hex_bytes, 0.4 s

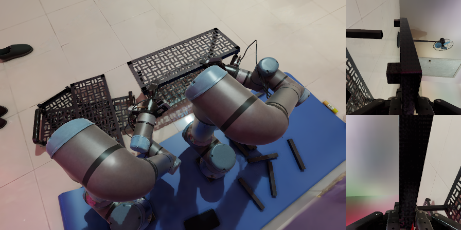R 148 706 578, -89 7 44, 4 100 -7, 22. L -75 705 461, 19 6 98, -4 -100 7, 22. Camera 1003, 0 92 40, 100 0 0

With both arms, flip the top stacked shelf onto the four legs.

8938737C58687C97B5FFF77378984A79884C84EFFF
